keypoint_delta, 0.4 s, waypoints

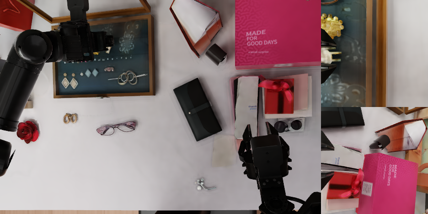R 40 701 -65, -11 76 64, 99 0 16, 33. L -410 836 191, -1 98 20, 100 0 3, 27. Camera 876, -27 96 -2, 96 27 0

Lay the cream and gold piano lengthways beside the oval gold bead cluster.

R500500500505500501496500499 L502503501491500500512501500
